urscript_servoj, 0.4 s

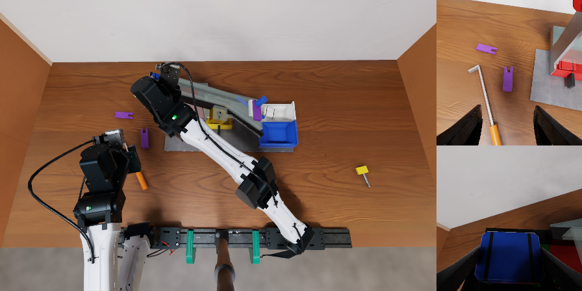R joints 51 138 139 -32 31 50, 474 202 268, 86 25 -44, 0 -87 -48, 52. L joints 10 46 46 -41 -1 0, 261 294 239, 75 14 -64, 18 -98 -1, 48. Camera 49 9 891, 32 1 -95, 0 -100 -1
servoj([0.8937, 2.4080, 2.4190, -0.5540, 0.5333, 0.8756]) # right
rq_move(117) # right
servoj([0.1671, 0.7985, 0.8106, -0.7146, -0.0110, -0.0009]) # left
rq_move(126) # left

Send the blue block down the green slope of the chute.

servoj([0.8930, 2.4163, 2.4418, -0.5771, 0.5293, 0.8812]) # right
rq_move(76) # right
rq_move(128) # left
